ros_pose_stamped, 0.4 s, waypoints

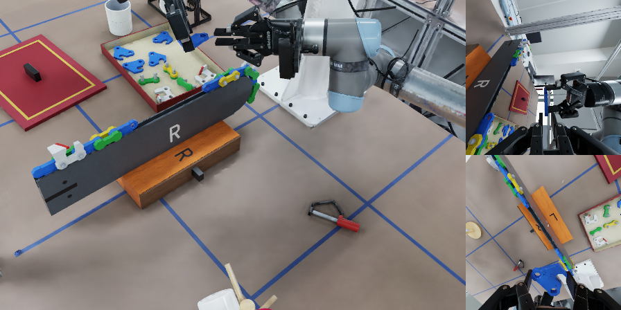R 444 -30 345, -21 26 -94, -56 -82 -10, 68. L 386 10 351, 62 -77 -17, 7 -17 98, 20. Camera 936 621 904, -47 -46 -75, -75 66 7
right_pose: {position: {x: 0.4440, y: -0.0295, z: 0.3452}, orientation: {x: -0.944, y: 0.284, z: 0.141, w: 0.094}}
right_gripper: {position: 0.0681}
left_pose: {position: {x: 0.3864, y: 0.0103, z: 0.3510}, orientation: {x: 0.729, y: 0.234, z: 0.229, w: 0.601}}
left_gripper: {position: 0.0198}

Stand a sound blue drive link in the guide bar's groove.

right_pose: {position: {x: 0.4441, y: -0.0298, z: 0.3448}, orientation: {x: -0.944, y: 0.284, z: 0.141, w: 0.094}}
right_gripper: {position: 0.0279}
left_pose: {position: {x: 0.4061, y: -0.0114, z: 0.3460}, orientation: {x: 0.730, y: 0.234, z: 0.230, w: 0.600}}
left_gripper: {position: 0.0202}
